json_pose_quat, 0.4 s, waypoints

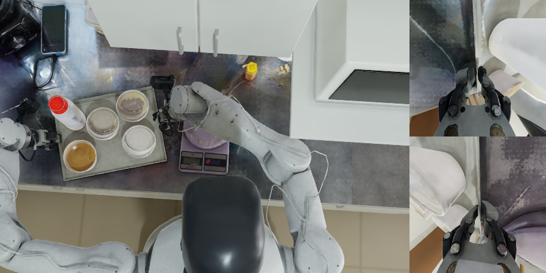R 444 150 26, -2 45 -89, 11 -89 -45, 4. L 398 476 27, 10 -44 -89, 13 -89 45, 4. Camera 86 21 1624, 19 -1 -98, -5 -100 0
{"right": {"position": [0.444, 0.150, 0.026], "rotation": [0.232, -0.971, -0.055, -0.001], "gripper": 0.004}, "left": {"position": [0.398, 0.476, 0.027], "rotation": [0.227, 0.971, 0.073, 0.033], "gripper": 0.004}}

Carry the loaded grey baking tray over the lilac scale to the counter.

{"right": {"position": [0.442, 0.155, 0.018], "rotation": [0.236, -0.970, -0.060, -0.001], "gripper": 0.000}, "left": {"position": [0.397, 0.475, 0.016], "rotation": [0.229, 0.971, 0.067, 0.031], "gripper": 0.000}}
